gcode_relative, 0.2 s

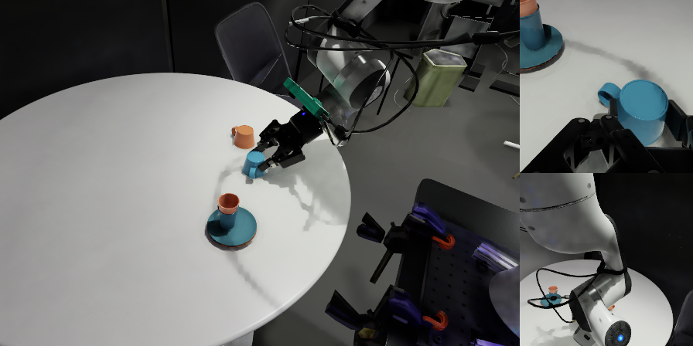R 566 -100 32, 52 65 -55, 78 -63 0, 49. Camera 338 429 519, 28 -68 -68, -88 -46 10

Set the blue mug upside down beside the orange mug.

G91 G1 X1.3 Y-0.2 Z-1.0 A0.2 B-0.2 C0.0 S71.8
